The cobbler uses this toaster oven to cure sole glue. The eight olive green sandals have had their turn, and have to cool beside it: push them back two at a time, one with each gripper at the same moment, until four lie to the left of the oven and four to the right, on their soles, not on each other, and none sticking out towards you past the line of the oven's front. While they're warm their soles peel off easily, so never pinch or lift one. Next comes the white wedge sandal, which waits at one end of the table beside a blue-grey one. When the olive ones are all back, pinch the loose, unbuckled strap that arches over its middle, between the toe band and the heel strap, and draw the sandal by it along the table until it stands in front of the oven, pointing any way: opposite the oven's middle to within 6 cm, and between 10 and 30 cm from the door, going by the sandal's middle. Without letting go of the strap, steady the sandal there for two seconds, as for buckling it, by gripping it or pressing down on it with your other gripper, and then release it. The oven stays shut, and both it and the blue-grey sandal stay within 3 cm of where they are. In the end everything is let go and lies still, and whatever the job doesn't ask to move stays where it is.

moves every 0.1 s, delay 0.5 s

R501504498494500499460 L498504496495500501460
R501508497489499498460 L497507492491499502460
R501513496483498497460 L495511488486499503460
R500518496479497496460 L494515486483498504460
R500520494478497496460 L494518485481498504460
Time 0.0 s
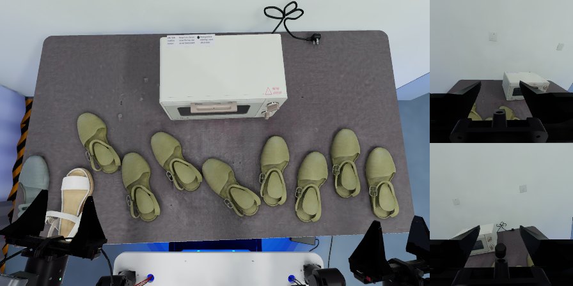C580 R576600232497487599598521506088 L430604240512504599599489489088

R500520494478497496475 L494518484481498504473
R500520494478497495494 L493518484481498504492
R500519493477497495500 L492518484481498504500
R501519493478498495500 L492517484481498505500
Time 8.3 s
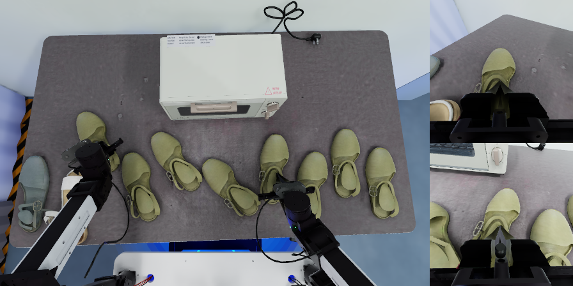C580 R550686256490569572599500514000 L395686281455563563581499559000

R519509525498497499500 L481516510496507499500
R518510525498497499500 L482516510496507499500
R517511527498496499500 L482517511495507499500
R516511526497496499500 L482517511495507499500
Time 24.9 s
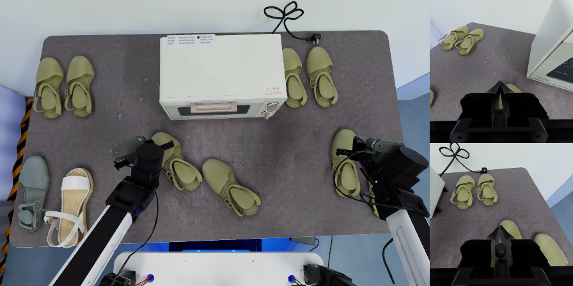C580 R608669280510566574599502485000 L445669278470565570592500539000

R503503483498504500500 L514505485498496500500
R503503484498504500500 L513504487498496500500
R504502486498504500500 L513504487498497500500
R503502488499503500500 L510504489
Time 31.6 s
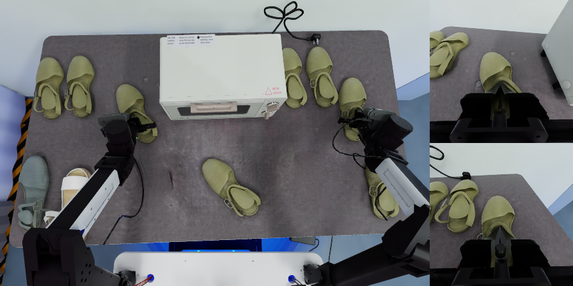C580 R625686316512555582599500486000 L423686308490558581599498514000

R496523525498494502500 L476526516495509500500
R495523526498495502500 L476527516495508499500
R495523526498495502500 L476527515495508499500
R494524521497495502500 L479527512495507499500
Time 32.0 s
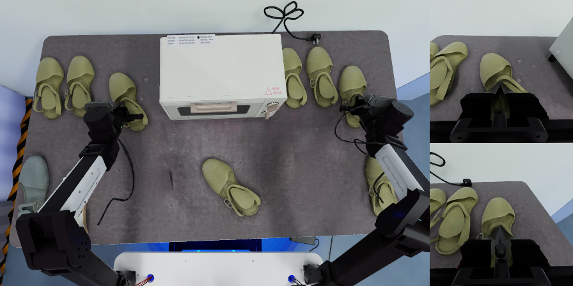C580 R627686327508552585600500491000 L414687318497555583600499504000

R494525517496495502500 L482528509495506499500
R494503507495497502500 L489506501494503499500
R493481499494498503500 L495484494492501499500
R495478489494501502500 L507478485493499499500
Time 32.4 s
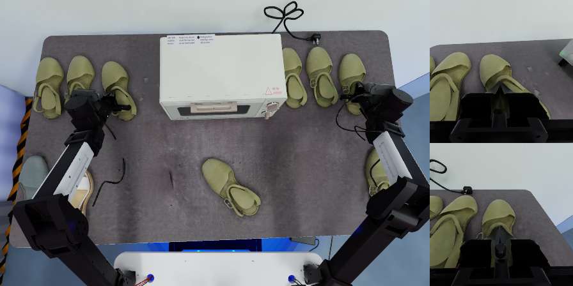C580 R627686340504546589600499496000 L405687328506551586600500493000

R499475485497503501500 L519473482497498499500
R501480482498504501500 L526471483500498499500
R500493487498503501500 L522481490
R502495485498503501500 L521487488501499499500
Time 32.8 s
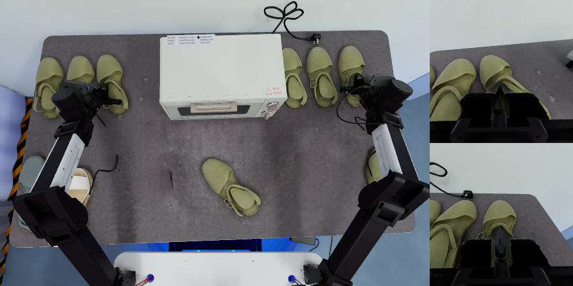C580 R627685345499549587600501500000 L399686332511554583599499487000

R503493481498504501500 L523491481500497499500
R504488478499504501500 L530486479501497499500
R503489486500503500500 L524485489503499498500
R503493485499503500500 L522488489502499498500
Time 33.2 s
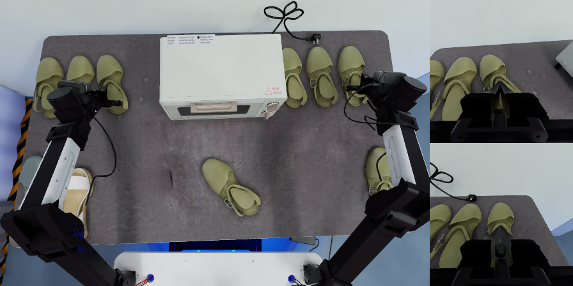C580 R626675340502551586600501497000 L406676326508557582600499490000

R503497479498504500500 L522492483501497499500
R504495476499504501500 L530490479501497499500
R504494485500503500500 L525490488
R503496484500503500500 L523492488502498499500
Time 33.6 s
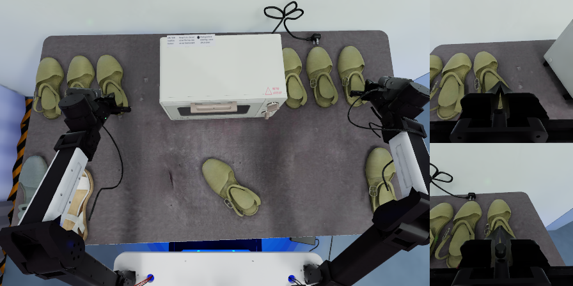C580 R627673333505553585600502493000 L413675319505559580600499495000

R503498479499504501500 L523494482501496499500
R503496476499505501500 L531492478501497499500
R504495484500504500500 L524491487502499498500
R504497484500503500500 L521492488502498498500
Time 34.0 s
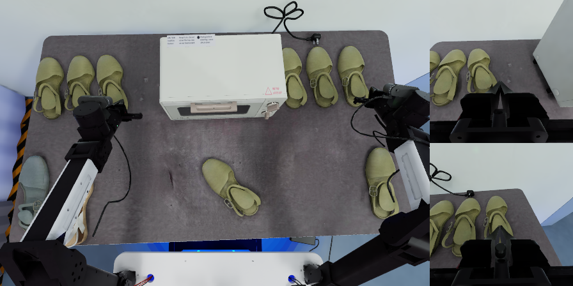C580 R629671325509555583599502488000 L424673312502560580600499498000

R503499480499503500500 L523494483502496498500
R504498475499504500500 L532493478501497498500
R503497484500503500500 L523493487502498498500
R503498484500503500500 L520495486501497498500
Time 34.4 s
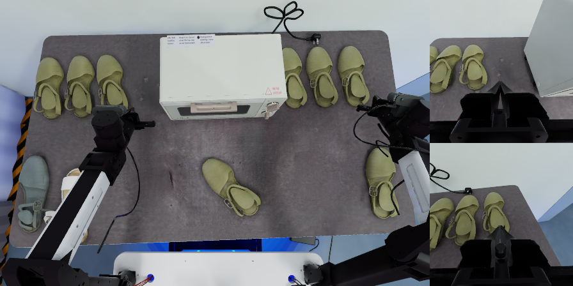C580 R630670317512557582599503484000 L432672305499561579600500502000

R502499479499504501500 L523497481500496499500
R504498475499505501500 L532495477500497499500
R504497484499503500500 L522495485
R503499484499503500500 L519497485501497498500
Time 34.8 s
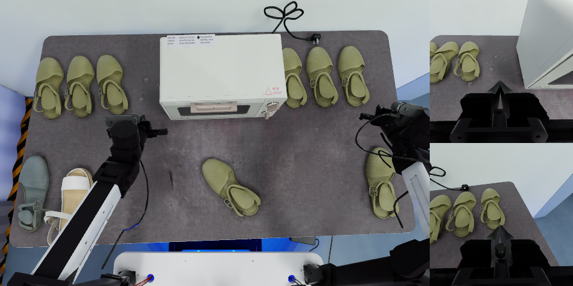C580 R631670309515558580598502480000 L441671298496562579600500505000

R502501479498504500500 L523497481500496498500
R503500474498505501500 L532497476500496498500
R503499483499503500500 L522497484500497498500
R503500483499503500500 L518498484500496498500
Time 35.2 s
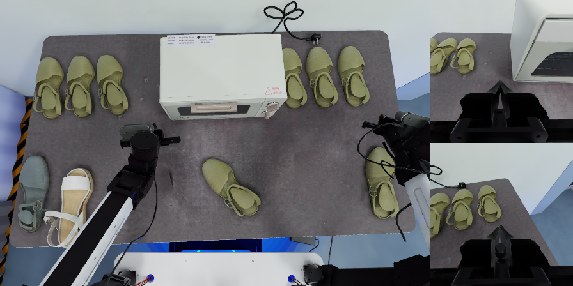C580 R632669301518560578597503475000 L450670291492562578600501509000

R502502478499503501500 L523497481500496498500
R504500474499504501500 L531497476500497498500
R503499484499503500500 L521497484500497498500
R502500484499503500500 L518497485500496498500
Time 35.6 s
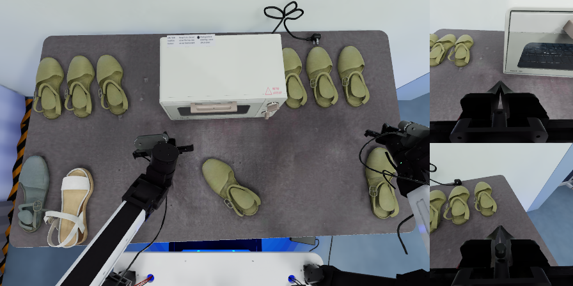C580 R634669293522561576596502471000 L459670284489563577599501513000

R502501478498504501500 L523497481500495498500
R503500474498504501500 L531500475499496499500
R502500483499503500500 L520501483499497499500
R502501483499503500500 L518501484499496499500
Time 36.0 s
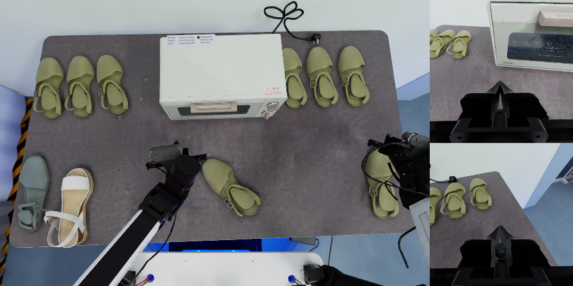C580 R635669284525563573594502466000 L469670276486564576598501517000

R502501478499503501500 L522500481500495499500
R504500474498504501500 L530501474499496499500
R501501483 L519501482499497499500
R500501484499502500500 L517501484499496499500
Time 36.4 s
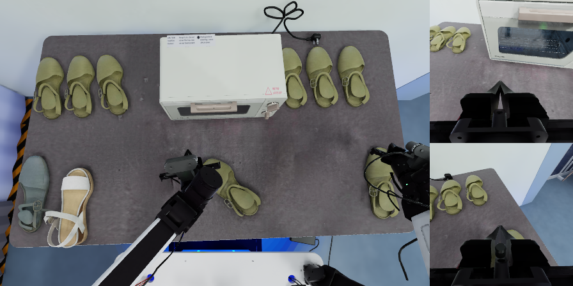C580 R636669277528565571592502462000 L478669269483564575598501521000

R501502479499503500500 L522500481499495499500
R503501474498504500500 L529502474499495499500
R502500483 L518502481499496500500
R502501483498502500500 L515502483499496500500
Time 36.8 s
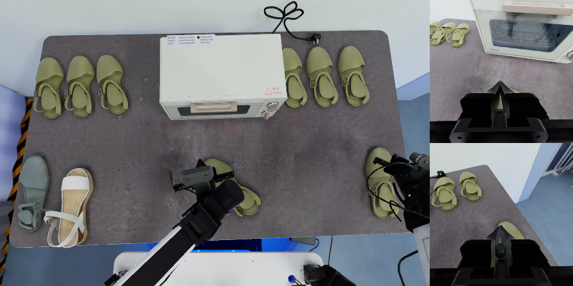C580 R638669268531566568590502456000 L488670262480565573597501525000

R502501478498503500500 L520500480499495500500
R502501475498503501500 L526501475499496500500
R501500483 L517502481499497500500
R500501487499501501500 L511502486499496500500
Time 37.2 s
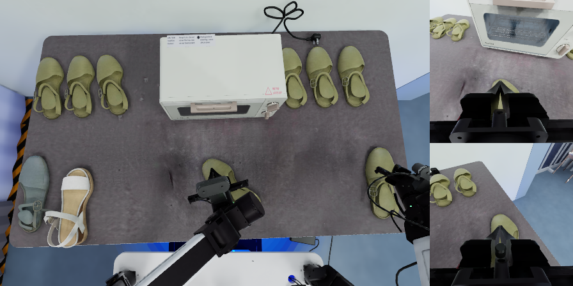C580 R639670260534568565588502452000 L497670254477566572596501529000

R499501488 L511501488499496500500
R500501488499501500500 L512502487499497501500
R500500490 L510502488
R500500492500500500500 L507501491
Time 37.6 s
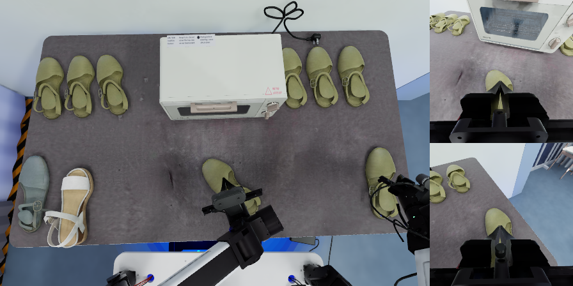C580 R640670251537569562586501448000 L506670247475567570595501532000

R500500494 L505501493500498501500
R499500496500500500500 L504501494
R499499496 L504502494
R499499495499500500500 L504501494499499501500
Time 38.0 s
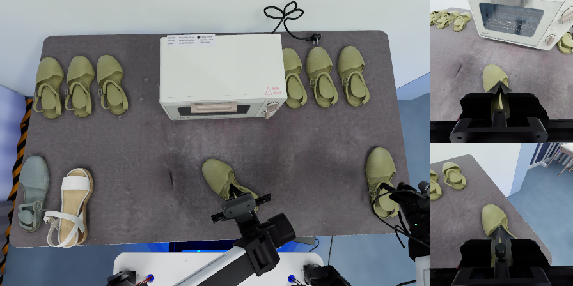C580 R641671247538570560584501446000 L511670244473567569593501536000

R500500495 L505501494
R499500497 L502502495
L500502497
L499502498
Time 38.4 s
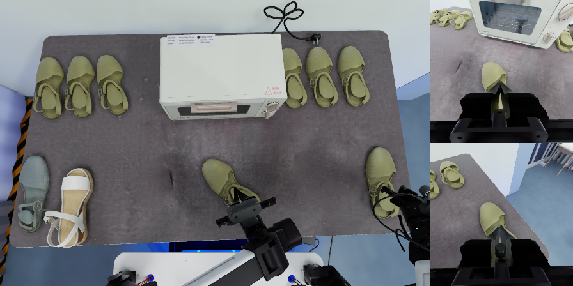C580 R641671244539570560584500445000 L514670242472567569593501537000

L499502499
L499502498
L499502498
L499502499
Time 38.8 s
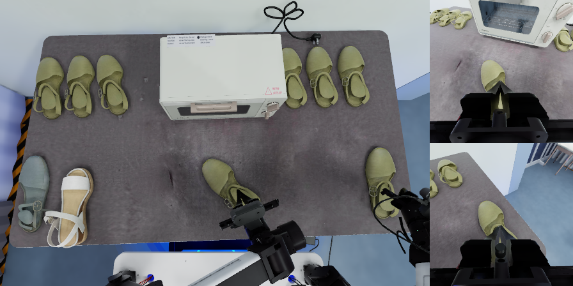C580 R641671243539571559583500445000 L515670240471567569593501538000

L499502498
L499502499
L499502499
L499502499
L499502499
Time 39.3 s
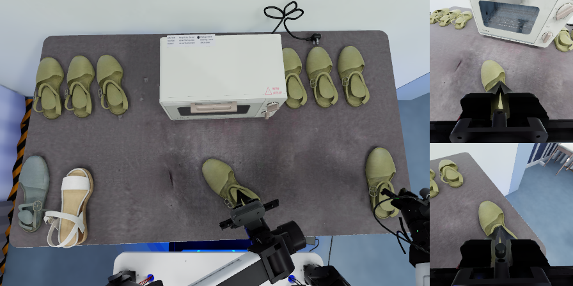C580 R641671243539571559584500445000 L515670240471567569593501538000

L499502498
L499502499
L500502499
L500502499
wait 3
R500514497 L503515496500499500500
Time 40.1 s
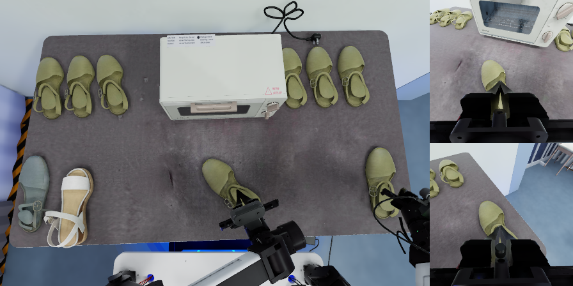C580 R641671243539571559584500445000 L515670240471567569593501538000

R499528495 L506530494500498500500
R500535493 L508539492501498500500
R502518498 L506523495
R504512501 L504516499
R504514502 L502516502
R502517505502500500500 L498518504
R504511509 L495514507
R501510515 L485512510
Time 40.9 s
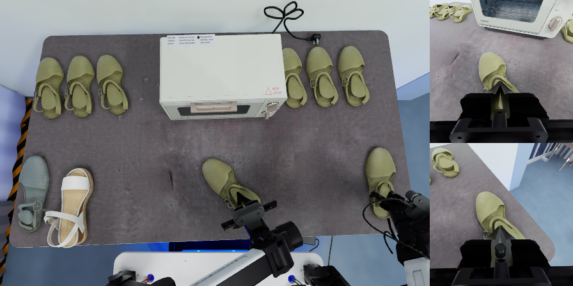C580 R640682240537572558584501446000 L517682238469567568592503539000

R497511520499501501500 L475514511496500499500
R498512523499500501500 L467515512494502499500
R500512523 L467515511494504499500
R500511514498501503500 L477514508493503499500
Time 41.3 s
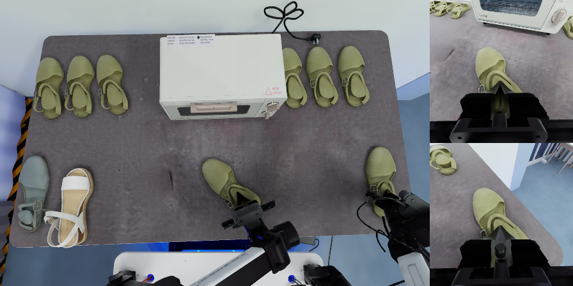C580 R641686242538570561584500446000 L517685238469565570592501539000

R500511514498501503500 L476514508493504500500
R501511519498500502500 L470515508492505500500
R501510520 L469515509492505500500
R501511519498500502500 L469515510492506500500
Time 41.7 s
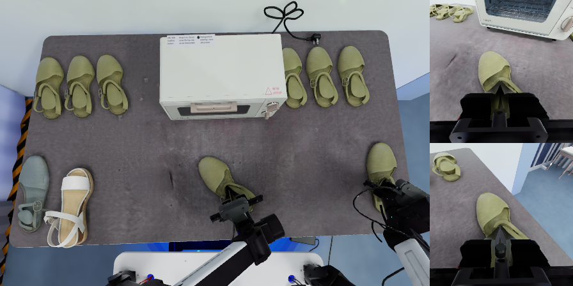C580 R642686253539566564585500448000 L505686244471562572593499538000

R502511521498500502500 L469514510492508500500
R501511519 L470514510492507500500
R500512519498500503500 L470513510492508500500
R501512521499500502500 L469513511493509500500
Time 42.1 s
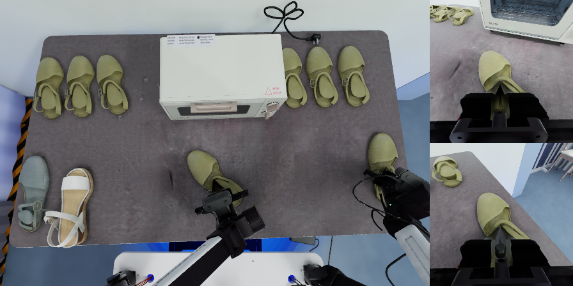C580 R643687261540565565586500448000 L496687249473563573594499535000

R501512520 L470512511494509501500
R501512520498499502500 L470512512494510502500
R502513521498499502500 L469512512494510502500
R501513519498499502500 L469512512495509502500
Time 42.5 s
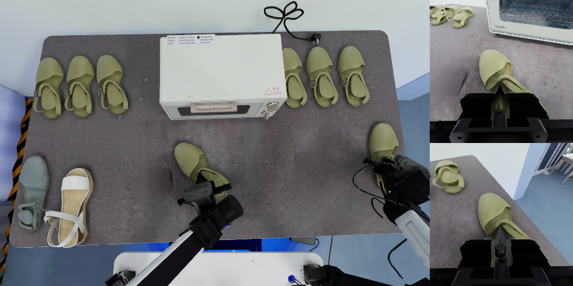C580 R645687271539564567586500450000 L483687255479565573596499529000

R500513519498499503500 L470512512496510503500
R501514521498500503500 L468512514496511503500
R500514520497500502500 L470511513496510503500
R500515520497499502500 L471511514496511503500
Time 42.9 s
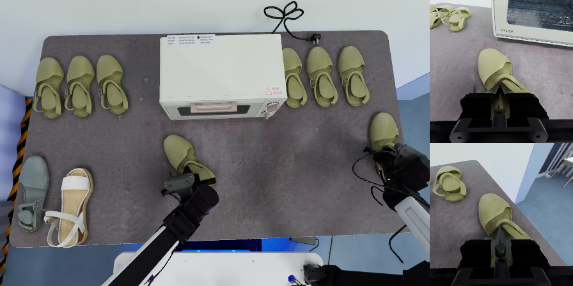C580 R647687281539561569587500451000 L471687261486566574598497521000

R500516521497499502500 L470512516496512503500
R500516519497499503500 L471511515496510503500
R500516519497500503500 L474511516497510503500
R500517521497500503500 L475511519497512503500
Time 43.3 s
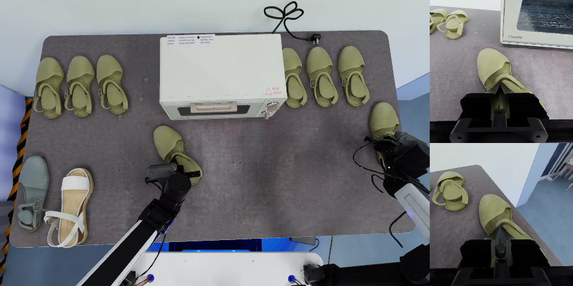C580 R648687291538559571588500453000 L460687269493565576599497511000

R500517519497499502500 L476510518497511503500
R499517519498499502500 L478511519497511503500
R500517521498499502500 L479512523498512502500
R499517519498499502500 L480512521498511501500
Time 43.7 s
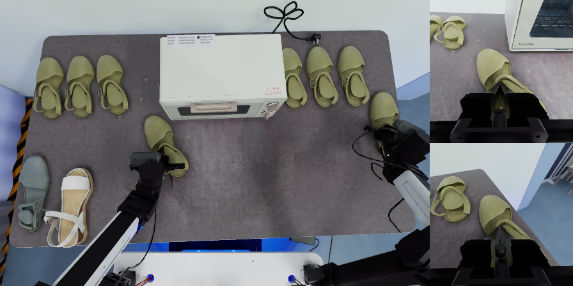C580 R650687301538558573589500454000 L451687277502564576600498499000

R499518519498499502500 L482513522498511501500
R499518522499499501500 L485514524498512502500
R499518520 L486515522497511502500
R498518520498499502500 L488516522497512501500
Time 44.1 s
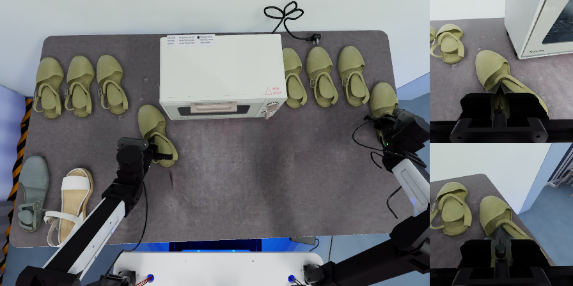C580 R651687310537555575590500455000 L443687286511563577599499487000

R499518522499499502500 L490517525497513501500
R499519520499499501500 L491517523497512501500
R498519520499499501500 L494519523496512500500
R498519522 L495519525496513500500
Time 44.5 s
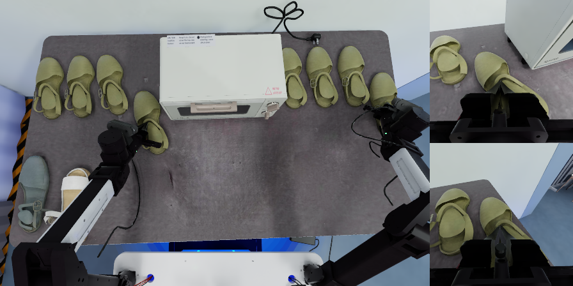C580 R652687321537551578590500457000 L436687300523560576596500471000

R498520521498499502500 L496520522497512500500
R497520521498499502500 L498520523497513500500
R498520522499499502500 L499520526498514499500
R497521520498499502500 L499521523497513499500
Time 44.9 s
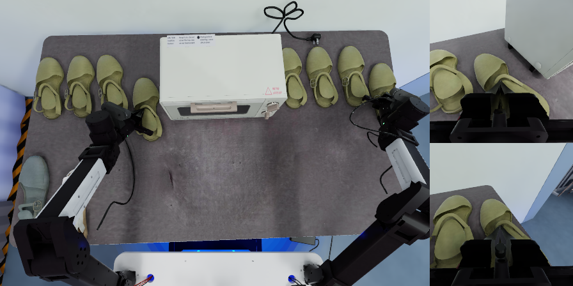C580 R653686329536547580591500459000 L434687311535557574591500458000

R497521516499499501500 L500521517497511499500
R497522514500500501500 L500522514496509499500
R497500507 L500500506495505500500
R497480500496500502500 L499478497494501501500
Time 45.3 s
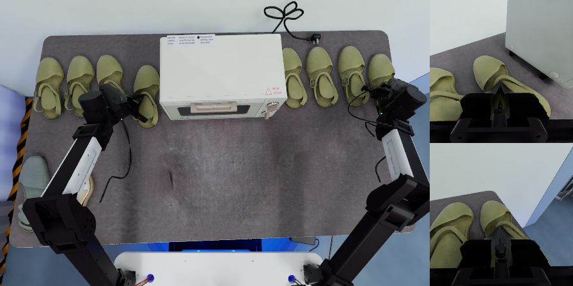C580 R653686340536543583592500460000 L433687325548554569582501442000

R487466483494497502500 L492466482494492501500
R478454470496495501500 L488458471497485500500
R476460469498494500500 L485457475500483501500
R479475474498495500500 L485464481502485501500
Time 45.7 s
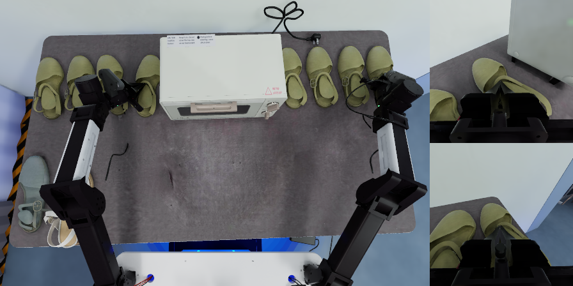C580 R653685347536539585592500461000 L433686334559550563572500431000

R480488475496495501500 L487475481500486500500
R486492482497496501500 L491482487500490499500
R486488481498496500500 L491479487501490500500
R483489476497496500500 L489478481501489500500
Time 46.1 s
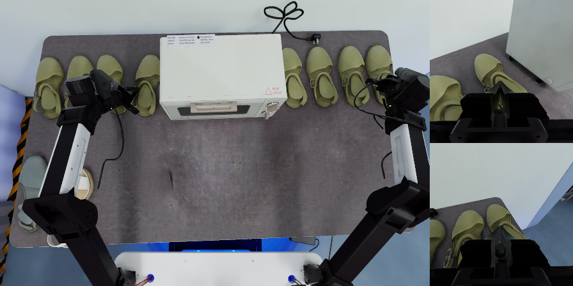C580 R647672339531546583594500465000 L430677325550559563580495441000

R480486473497496500500 L487475478501488500500
R485489481499497500500 L490477487502491500500
R484492481498497501500 L490481485501491500540
R482494476497496501500 L489484479499489500540
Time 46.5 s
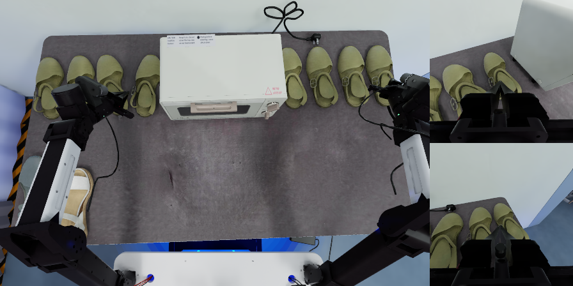C580 R640665329525549583596500472000 L425669316537562569590495457000

R479490473497495500500 L487481476499488500537
R484491480498496500500 L489483483501490500518
R486495483498497500500 L491487485501492500506
R488499483498498501500 L492490486501493500500
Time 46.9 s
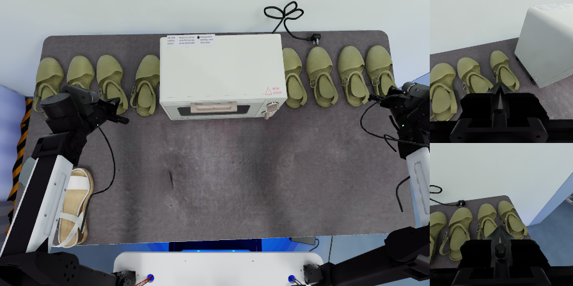C580 R634660320521551583597499476000 L422663309527563572595495468005

R488498485498498501500 L493489488501493500500
R491497488499498500500 L494489491501495499500
R492499491499498500500 L496491492501496499500
R494500493 L497492494502497499500
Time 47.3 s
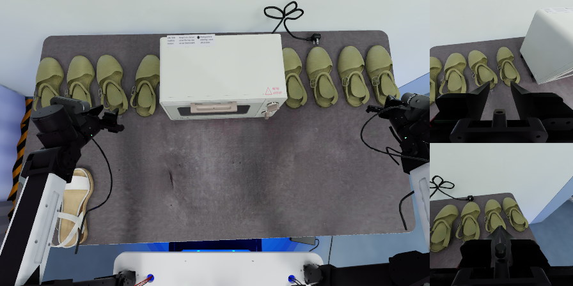C580 R628656311517554583598499481000 L418659300516566573598496482047

R495500494499499500500 L497491496502497500500
R496499494 L497491497502498500500
R495499494499499500500 L497491496502498500500
R495499494 L498492496502498500500
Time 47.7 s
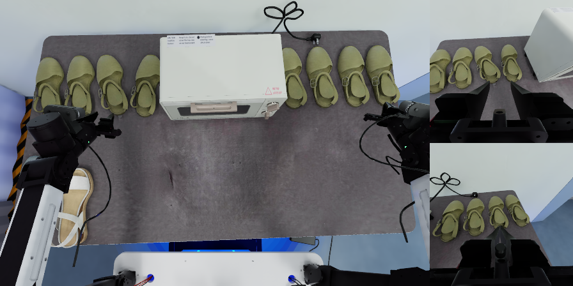C580 R623655305514556582599500484000 L415658295510568573599495491047

R496500496 L498492497503498500500
L500492500503499499500
L501492503503500499500
L501492503503501500500
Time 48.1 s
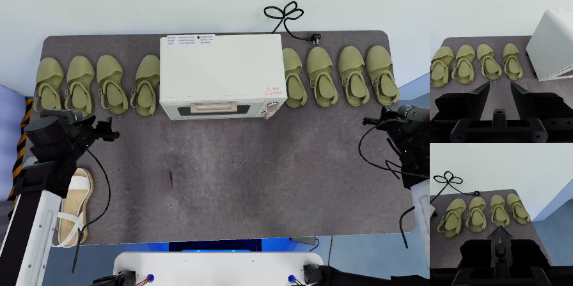C580 R622654303513556582599499485000 L414657292507569572600496494047

L501492503503501500500
L501493503503501500500
L501493503503501500500
L501493503503501500500
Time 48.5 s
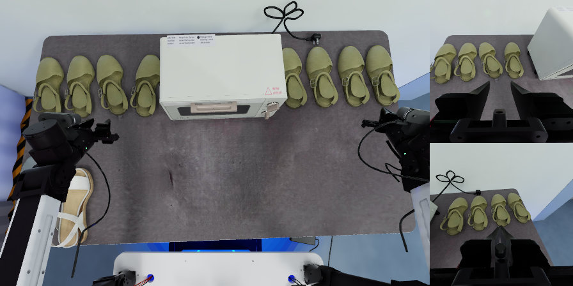C580 R621654301512557581599499485000 L414657291505569572600496496047

L501493503503501500500
L501493503503501500500
L501493503503501500500
L500493503503501500500
L500494503
L500496502
L501498501
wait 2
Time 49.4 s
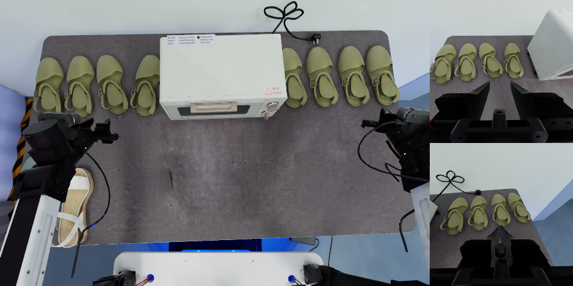C580 R621654301512557581599499485000 L414656291505569573600496496047

L497499492499495498500
L493500483498489497500
L488500474496483497500
L485502469494480496500
L485503466493479495500
L485504465493478495500
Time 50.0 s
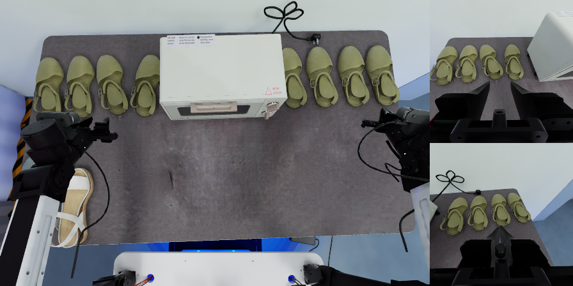C580 R621654301512557581599499485000 L413655291505568573600496497047

L484505465493478495500
L484504465493478496500
L484504464493478496500
L484504464493478496500
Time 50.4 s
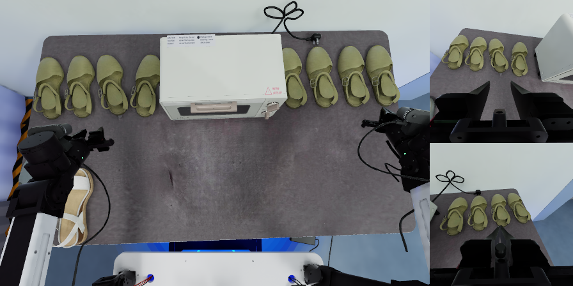C580 R621654301513557581599499485000 L409655280492572569598492520047

L484504464493478495500
L484504463493477495500
L484504463493477496500
L484504462492478496500
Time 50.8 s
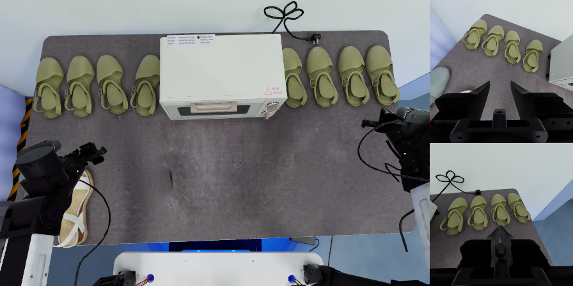C580 R621654301513557581599499485000 L404655267479577560589490545047

L484504462492478496500
L484503462493478496500
L485502463493478497500
L485502462493478497500
